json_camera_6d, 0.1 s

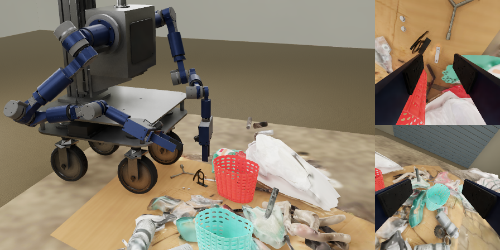R -42 73 1477, 87 45 -20, -22 0 -97, 86. L 84 143 1992, 1 94 34, 17 -34 93, 49. Camera 939, 0 -94 -34
{"right": {"position": [-0.042, 0.073, 1.477], "rotation": [0.434, -0.895, -0.103, -0.224, 0.003, -0.975], "gripper": 0.086}, "left": {"position": [0.084, 0.143, 1.992], "rotation": [-0.985, -0.046, 0.164, 0.170, -0.338, 0.926], "gripper": 0.049}}

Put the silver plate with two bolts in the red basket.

{"right": {"position": [-0.042, 0.073, 1.477], "rotation": [0.435, -0.895, -0.102, -0.223, 0.002, -0.975], "gripper": 0.086}, "left": {"position": [0.082, 0.160, 1.996], "rotation": [-0.983, -0.056, 0.174, 0.182, -0.331, 0.926], "gripper": 0.048}}
